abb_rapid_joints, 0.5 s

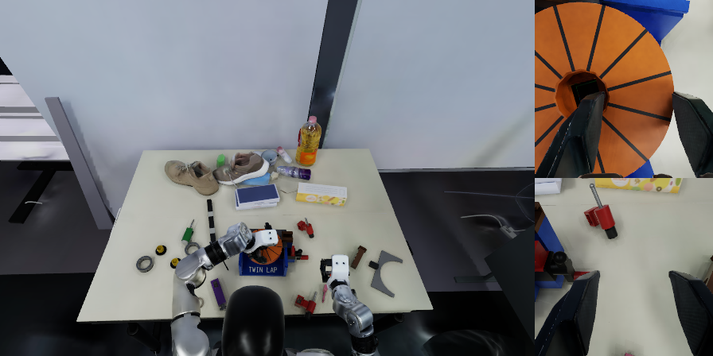R joints -12 -48 -24 -35 81 66 -30, 317 -226 128, 89 9 -45, 10 -100 0, 49. L joints -93 34 -60 16 -35 62 -57, 331 -6 113, 8 -48 -87, -98 -20 2, 48. Camera -84 -17 987, 66 2 -75, 7 -100 3
T_ROB_R: MoveAbsJ [-12.0,-48.1,-24.1,-35.5,81.1,65.7,-29.6], vmax, fine, tool0;
T_ROB_R: g_MoveTo 48.7;
T_ROB_L: MoveAbsJ [-93.3,33.9,-59.7,16.1,-35.3,61.6,-57.4], vmax, fine, tool0;
T_ROB_L: g_MoveTo 47.5;

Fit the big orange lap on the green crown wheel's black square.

T_ROB_R: g_MoveTo 49.5;
T_ROB_L: MoveAbsJ [-91.6,34.4,-59.6,14.5,-35.2,61.0,-56.0], vmax, fine, tool0;
T_ROB_L: g_MoveTo 2.2;
